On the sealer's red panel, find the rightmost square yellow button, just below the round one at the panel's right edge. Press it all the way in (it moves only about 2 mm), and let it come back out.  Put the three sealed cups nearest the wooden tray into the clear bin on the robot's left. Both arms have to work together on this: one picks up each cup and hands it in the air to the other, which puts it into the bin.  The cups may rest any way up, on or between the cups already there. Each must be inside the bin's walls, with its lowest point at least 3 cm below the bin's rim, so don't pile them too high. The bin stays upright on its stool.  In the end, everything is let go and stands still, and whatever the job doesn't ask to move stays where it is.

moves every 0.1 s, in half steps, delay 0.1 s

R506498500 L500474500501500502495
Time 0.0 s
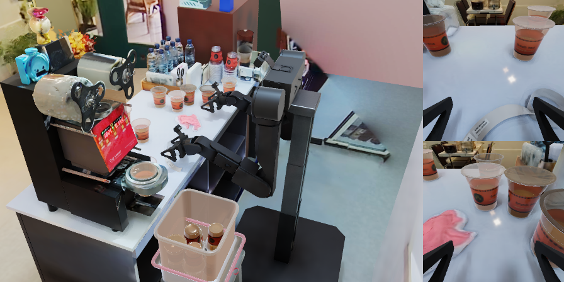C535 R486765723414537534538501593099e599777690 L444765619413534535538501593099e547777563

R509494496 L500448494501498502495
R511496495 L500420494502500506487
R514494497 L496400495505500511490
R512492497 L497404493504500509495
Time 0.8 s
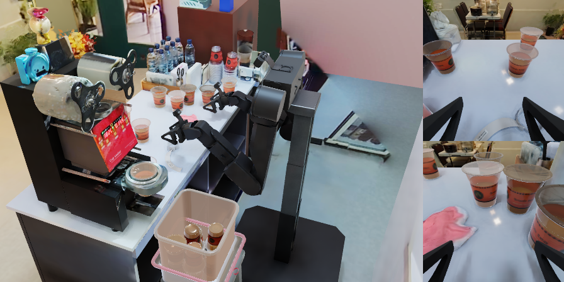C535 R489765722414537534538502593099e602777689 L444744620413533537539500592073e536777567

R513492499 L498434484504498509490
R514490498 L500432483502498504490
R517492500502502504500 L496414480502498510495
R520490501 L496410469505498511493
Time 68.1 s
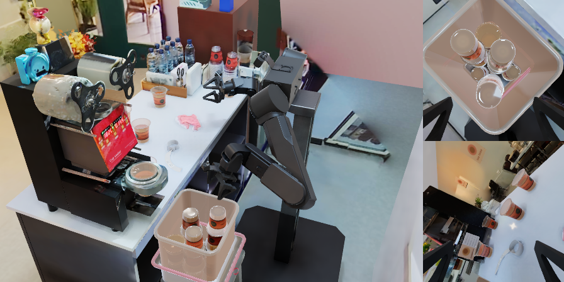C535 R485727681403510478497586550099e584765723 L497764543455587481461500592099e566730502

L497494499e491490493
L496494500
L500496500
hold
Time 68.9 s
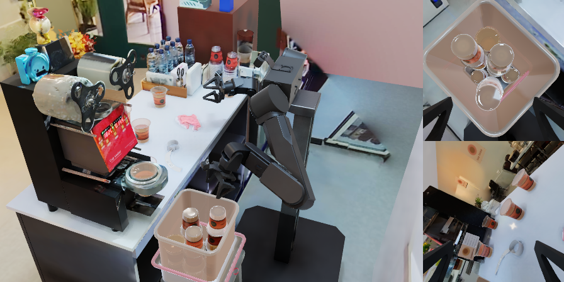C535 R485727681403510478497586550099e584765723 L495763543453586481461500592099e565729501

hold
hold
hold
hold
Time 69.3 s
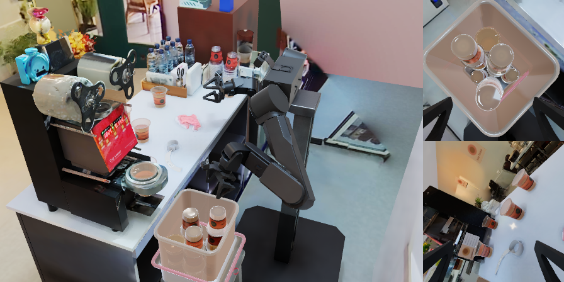C535 R485727681403510478497586550099e584765723 L495763543453586481461499592099e565729501

hold
hold
hold
hold
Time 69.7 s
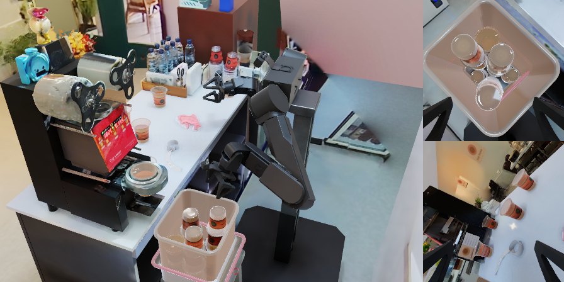C535 R485727681403510478497586550099e584765723 L495763543453586481461500592099e565729501

hold
hold
hold
hold
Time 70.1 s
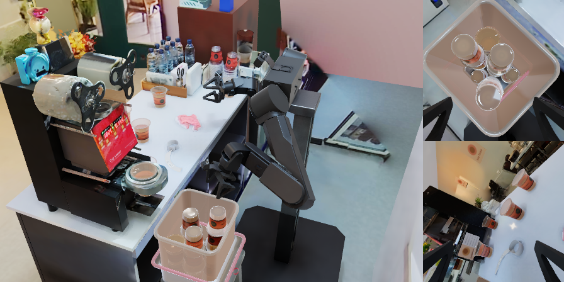C535 R485727681403510478497586550099e584765723 L495763543453586481461500592099e565729501

done
